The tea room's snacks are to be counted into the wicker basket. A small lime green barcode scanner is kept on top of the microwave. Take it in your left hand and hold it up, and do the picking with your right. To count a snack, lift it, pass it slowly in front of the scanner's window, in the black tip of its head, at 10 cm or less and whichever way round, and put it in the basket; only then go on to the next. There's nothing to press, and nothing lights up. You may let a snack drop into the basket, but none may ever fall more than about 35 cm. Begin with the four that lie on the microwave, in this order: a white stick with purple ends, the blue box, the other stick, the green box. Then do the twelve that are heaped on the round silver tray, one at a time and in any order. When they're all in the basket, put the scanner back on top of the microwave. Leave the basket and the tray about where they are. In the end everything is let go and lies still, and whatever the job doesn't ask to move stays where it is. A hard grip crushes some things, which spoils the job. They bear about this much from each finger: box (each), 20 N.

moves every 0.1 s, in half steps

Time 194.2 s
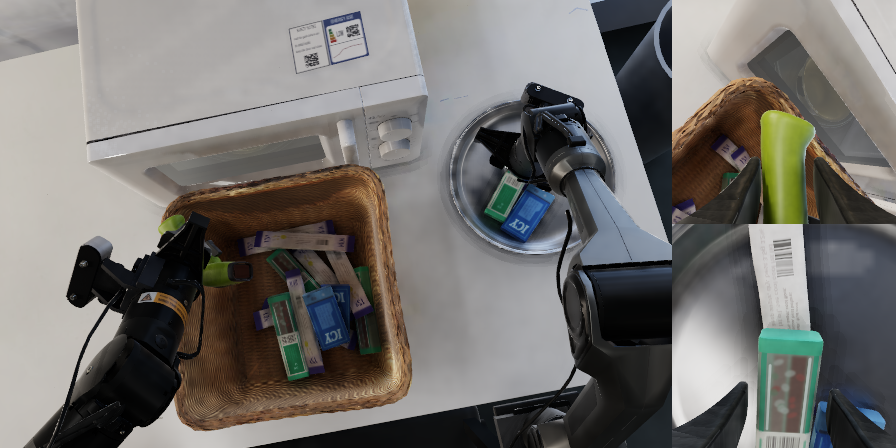C577 R554717317505599511588500452048 L443660279491573567551445566031

R502506500502498500494
R502504500502498500494
R500504498502496500494
R500506498502496500494
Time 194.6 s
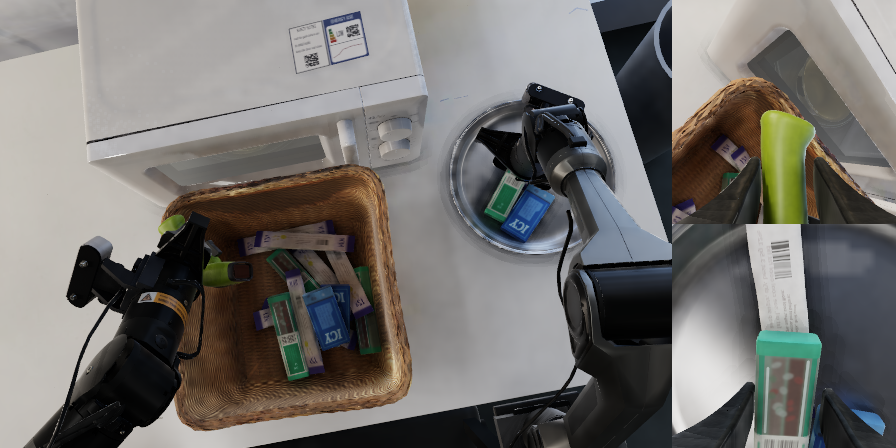C577 R554717317505599511588501453040 L443660279491573567551445566031

R500504498502498500494
R500500500502498500494
R500498500500500500494
hold
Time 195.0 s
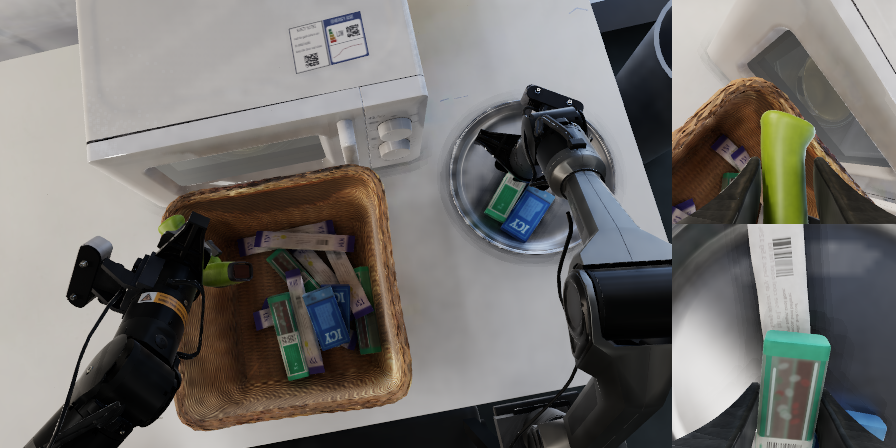C577 R554718317505599512588501453034 L443660279491573567551445566031

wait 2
R500484498500500500507
R498470498
R498448498
R498432500
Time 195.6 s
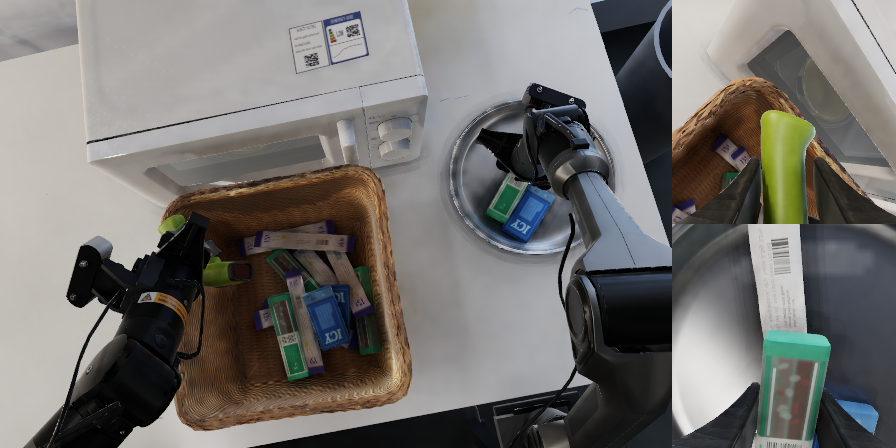C577 R554714317505599511589501453034 L443660279491573567551445566031

R492408500504498502500
R484394497506496504500
R463386482513490513500
R442384471521484521500
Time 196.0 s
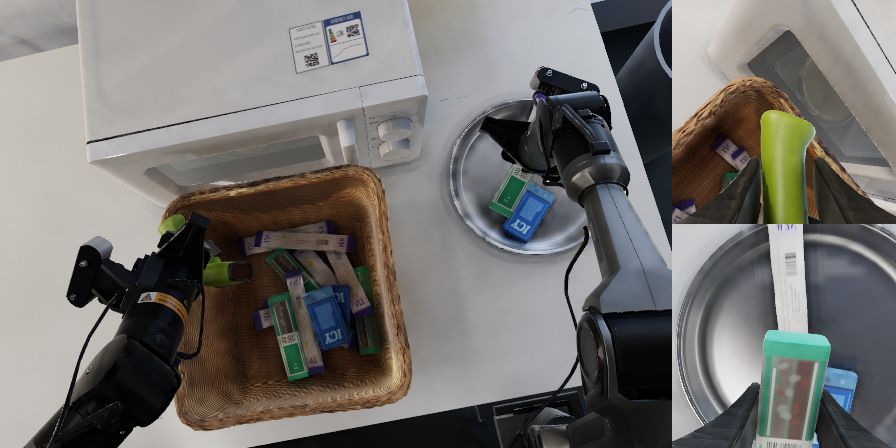C577 R552698315501599516589506456034 L443660279491573567551445566031

R426386462524480527500
R418392457524478527500
R416394455522478527500
R419394453524478529500
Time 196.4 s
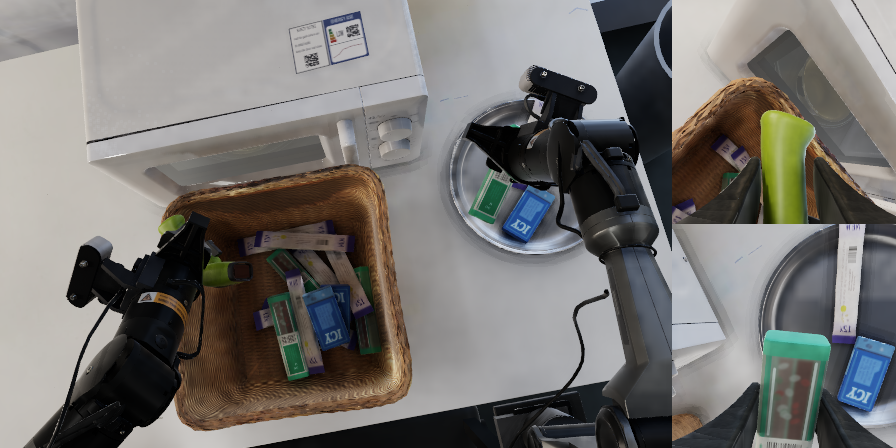C577 R540680309484594529591526468034 L443660279491573567551445566031

R419394453524478529500
R419394453524476529500
R417394451524476529500
R419394451524476529500
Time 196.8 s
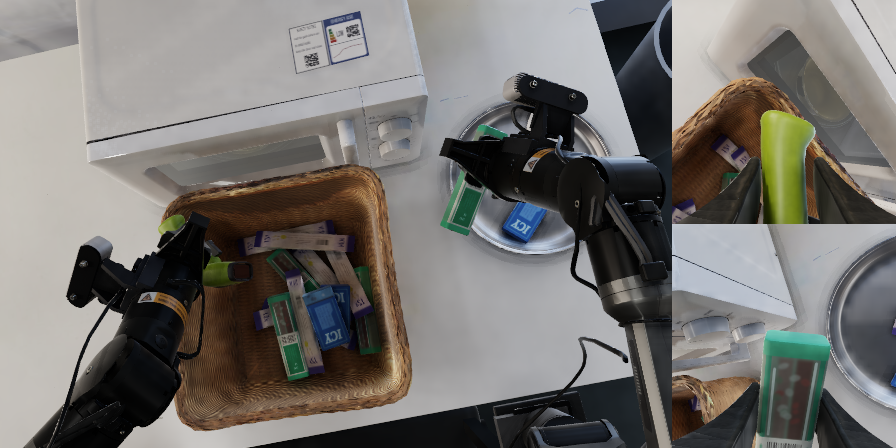C577 R528663302465585539588544483034 L443660279491573567551445566031

R442428465517484519500
R467462480507490510500
R486484491502496504500
R492490496
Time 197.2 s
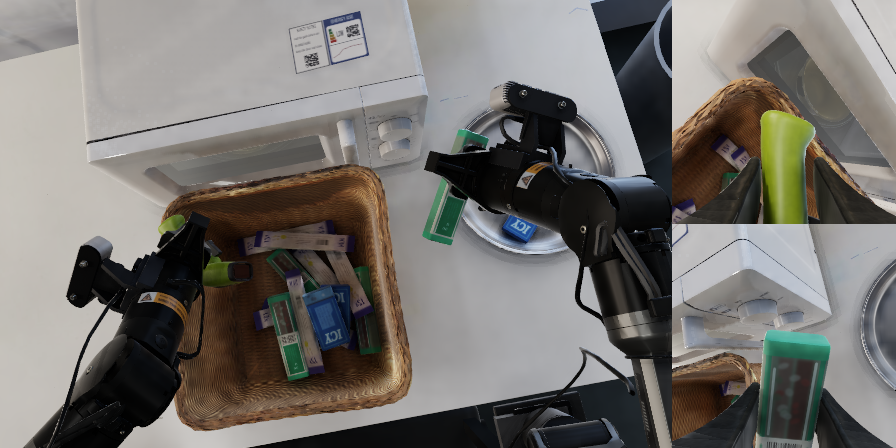C577 R523657299458581541586550489034 L443660279491573567551445566031

R494490498
R494490498
R494490500
R496490500
R498492500
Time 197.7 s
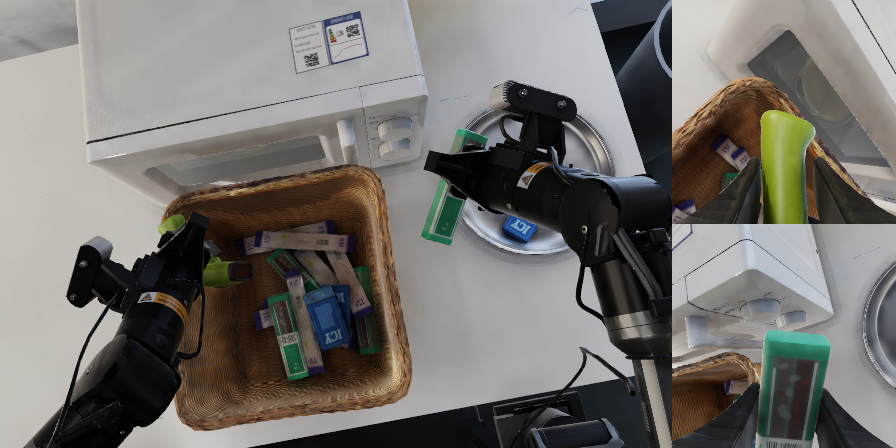C577 R523656299458581541586550490034 L443660279491573567551445566031

R498496500
hold
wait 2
R472492494502494498500
R443486487504488496500
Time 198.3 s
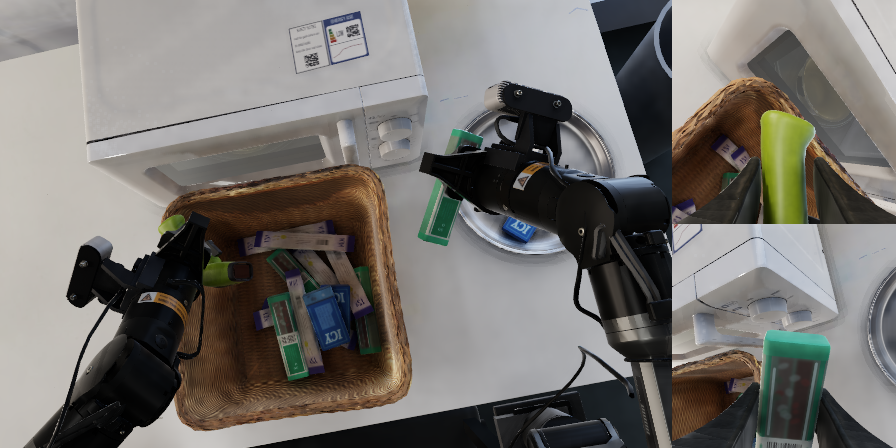C577 R519655298456580541586550493034 L443660279491573567551445566031

R427482482506486496500
R425482484506486494500
R425484488506486494500
R424484494506486492500
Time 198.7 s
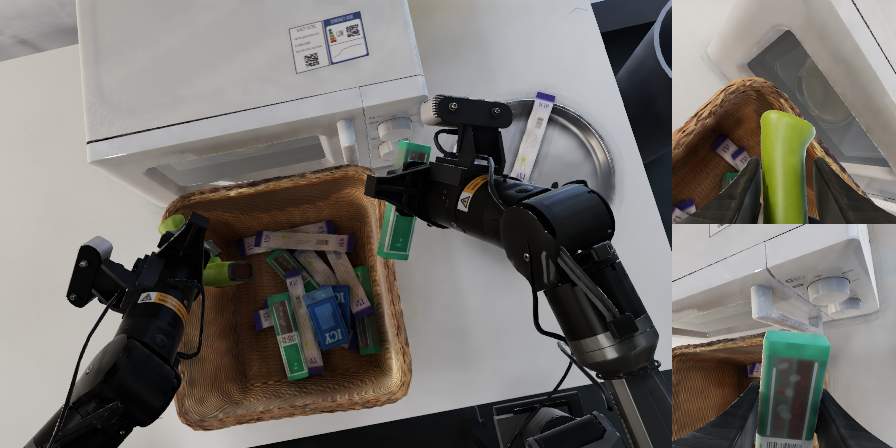C577 R507651294453579539587550503034 L443660279491573567551445566031

R424490494506488492500
R424492494504488492500
R424492492504488492500
R425494486504486492500
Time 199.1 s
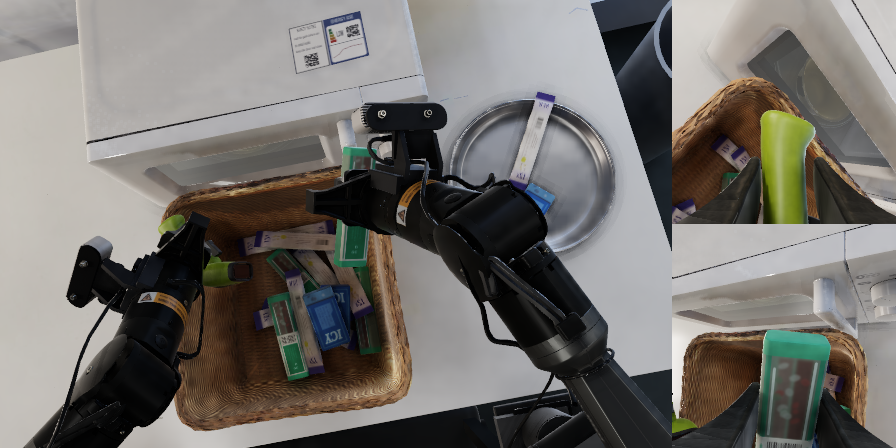C577 R494647291451579537587547513034 L443660279491573567551445566031

R427498476505484490500
R429502472505482490500
R436506462505482490500
R438510454507482490500
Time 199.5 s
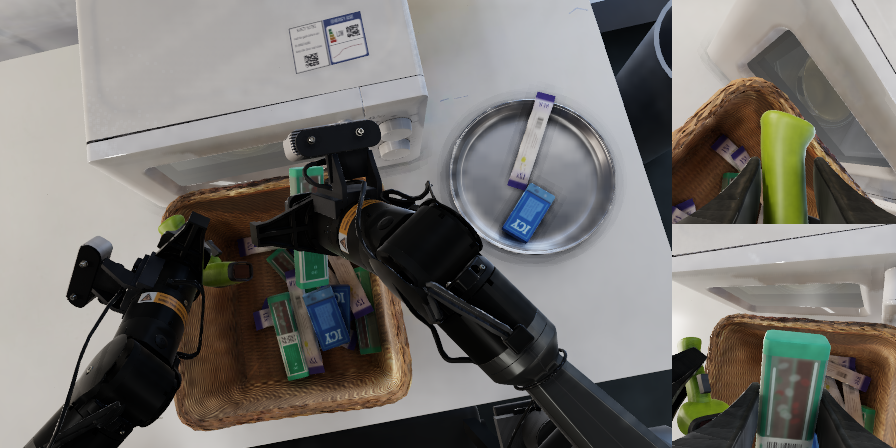C577 R480645284449579533586544527034 L443660279491573567551445566031

R450514457505484490500
R470514468504492492500
R485514479502496494500
R497514484
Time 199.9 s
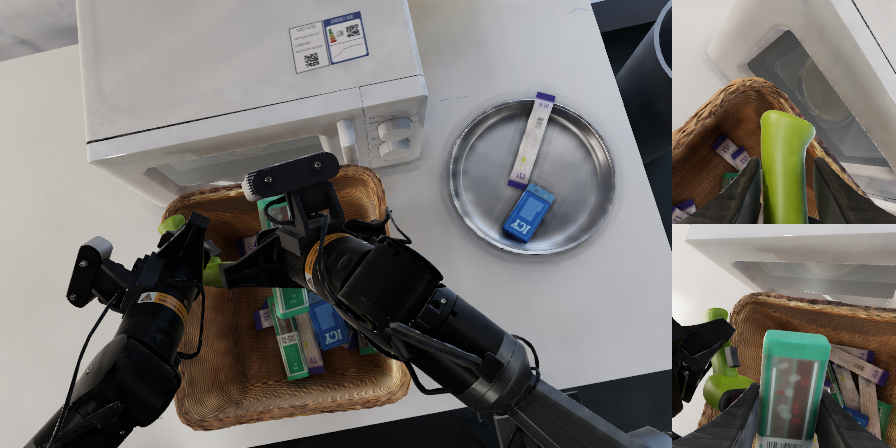C577 R474645277448580531584541534034 L443660279491573567551445566031

R501514482
R505512478
R505508476
R505506476
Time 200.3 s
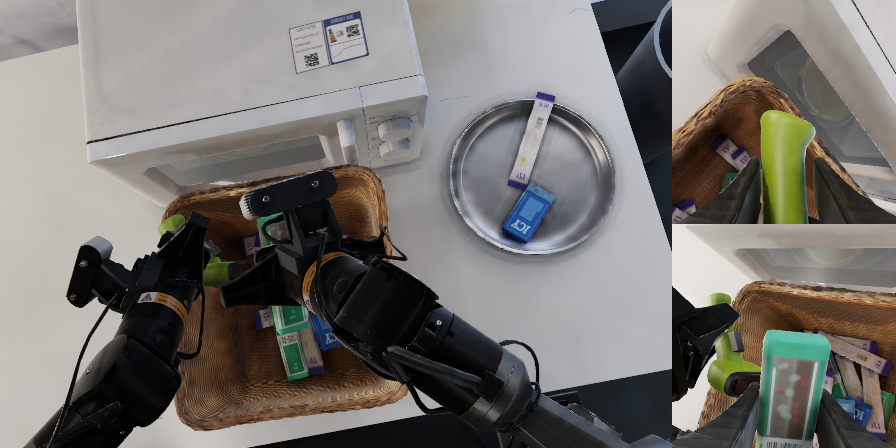C577 R473646273449580531585541534034 L443660279491573567551445566031

R505506476
R509514480
R513522483
R521542485
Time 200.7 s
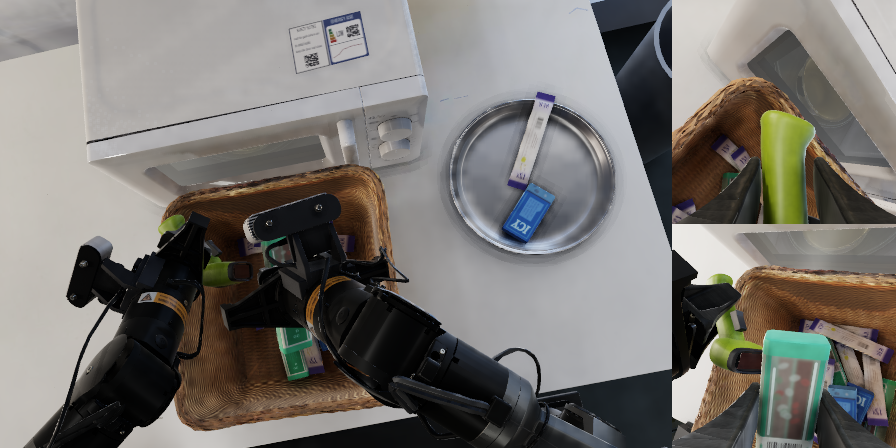C577 R475648267450581530585540534034 L443660279491573567551445566031

R527558487
R520546495504504500516
R510526503504504500516
R502508508504502500510
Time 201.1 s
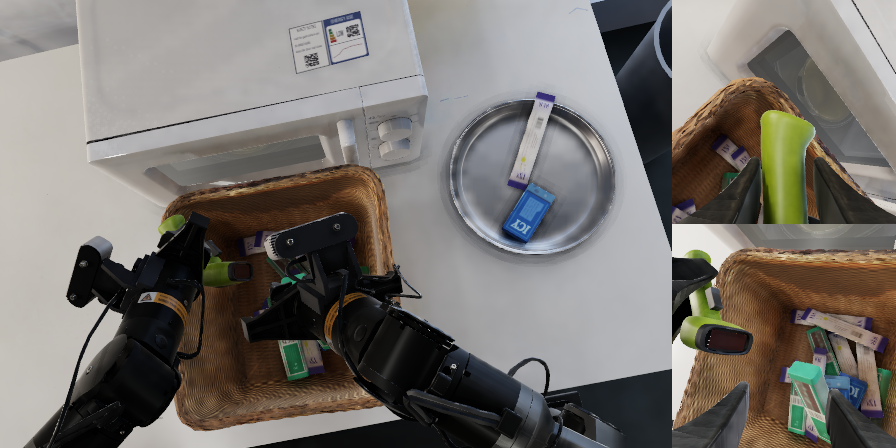C577 R478653265450581531586540533048 L443660279491573567551445566031

R502504508
R502506506
R502506506
R531510518498508496525
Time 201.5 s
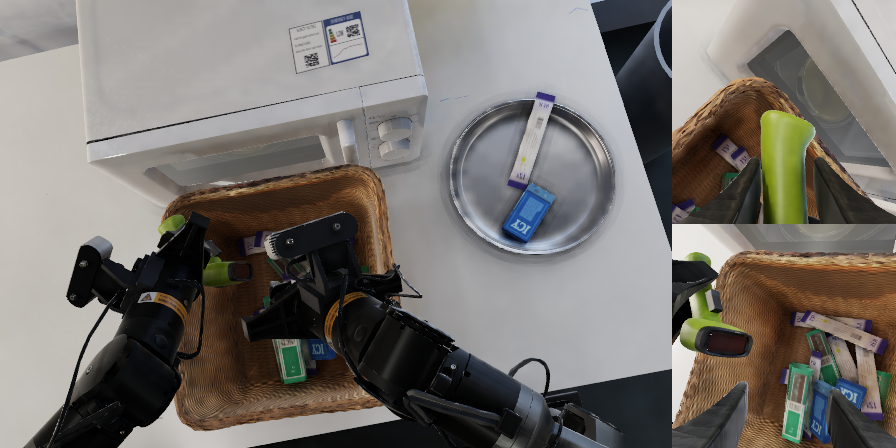C577 R478653266450581532585540533049 L443660279491573567551445566031

R559514527494516494525
R576514530490520491513
R585518529487522489500
R587520525485520489500
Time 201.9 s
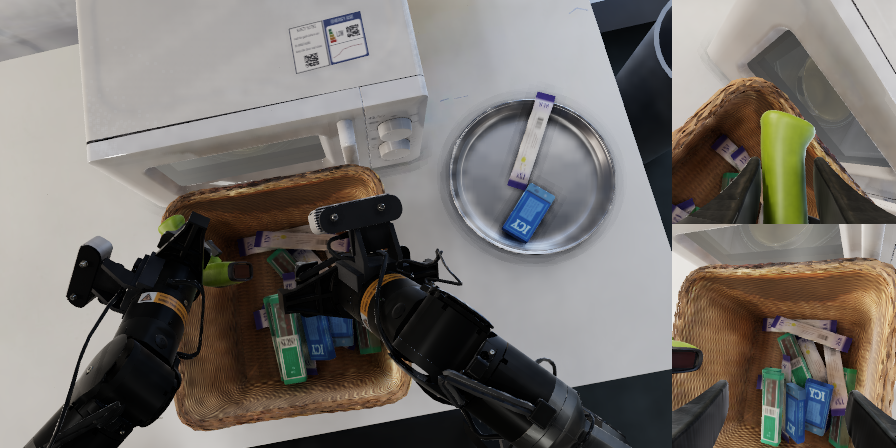C577 R488654271456582535589538524074 L443660279491573567551445566031

R587522523483520489500
R585522523483520489500
R585524523483520489500
R583526523483520489500
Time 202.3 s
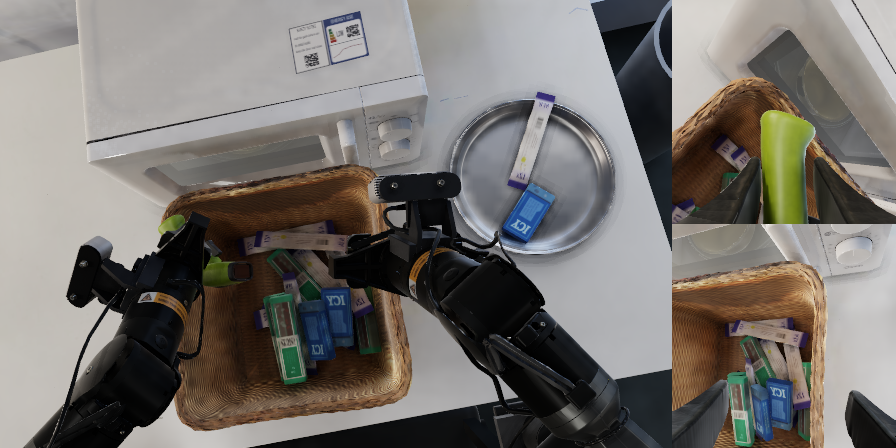C577 R503657277465587534594534508074 L443660279491573567551445566031

R581530523483520489500
R581532525483520489500
R579534525483520489500
R577540524483522489500
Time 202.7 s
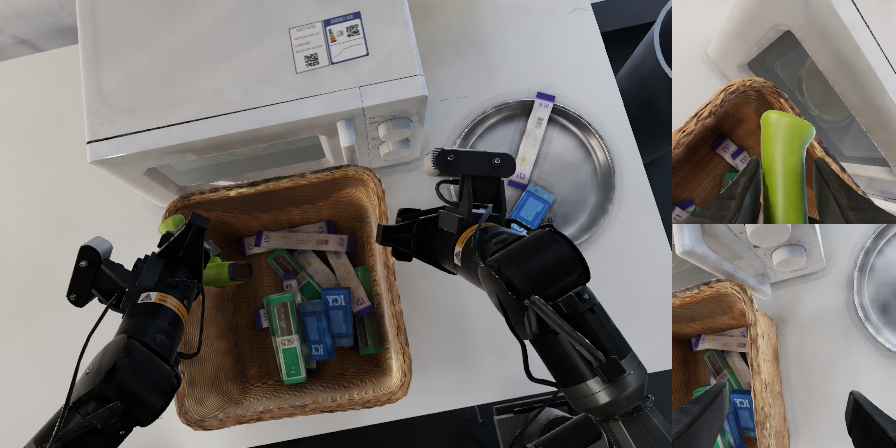C577 R517660283474591533595529494074 L443660279491573567551445566031

R575548524483522489500
R573552526481522489500
R571556528481520489500
R569558528479520489500
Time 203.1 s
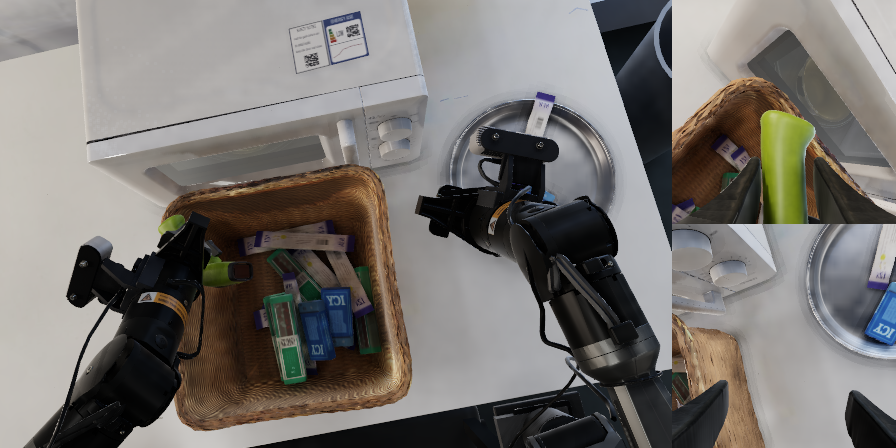C577 R527666287482593531595525482074 L443660279491573567551445566031

R567560528478520491500
R564562530480522491500
R564566530481522489500
R564566534483522489500
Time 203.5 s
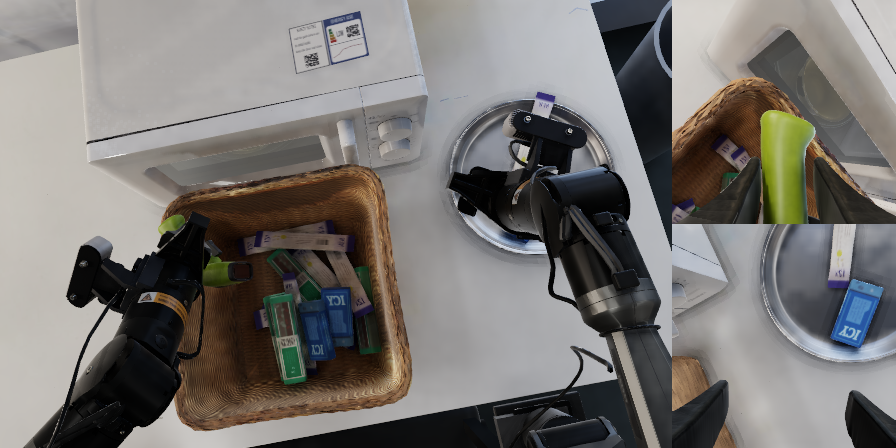C577 R538675293491597523593517467074 L443660279491573567551445566031

R564568534485522489500
R562568534485522489500
R556564531486522491500
R541548522488518493500
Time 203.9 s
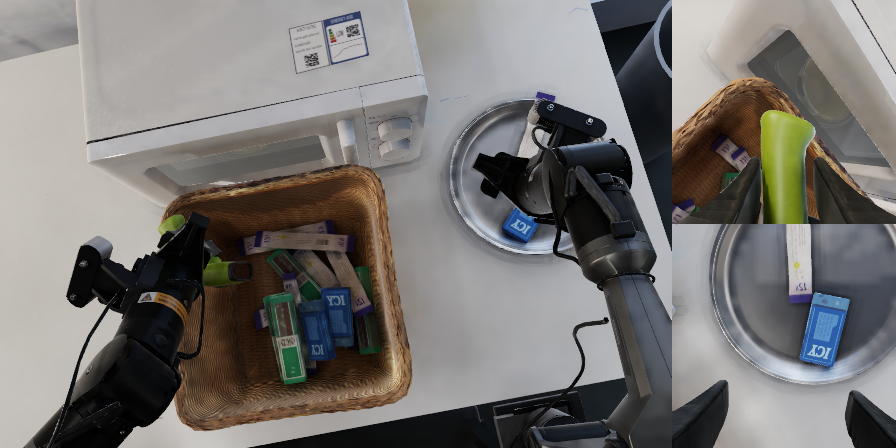C577 R547685298498599516590509457074 L443660279491573567551445566031

R535540520490514495500
R531536520492512496500
R529532520494512496500
R527528520494512496500
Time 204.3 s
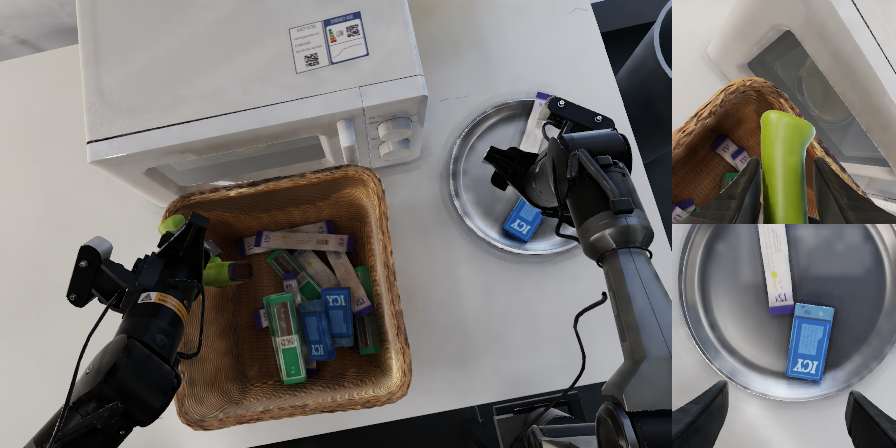C577 R552690301501599513587505451074 L443660279491573567551445566031

R523522515494510498500
R519520513496510498500
R517518511496508498500
R517518511496508498500
